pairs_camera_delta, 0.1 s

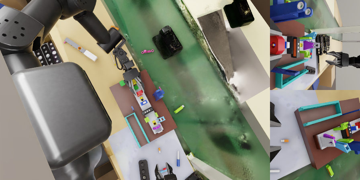R 131 368 770, -8 -43 90, 99 -14 2, 37. L 20 6 855, 44 89 12, -89 45 -8, 35. Camera 973, 0 -18 -98

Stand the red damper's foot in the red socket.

R: position x=+0 y=+0 z=+0 rotation rx=+0.0 ry=+0.0 rz=+0.0 grip=-1 | L: position x=+0 y=+0 z=+0 grip=+14
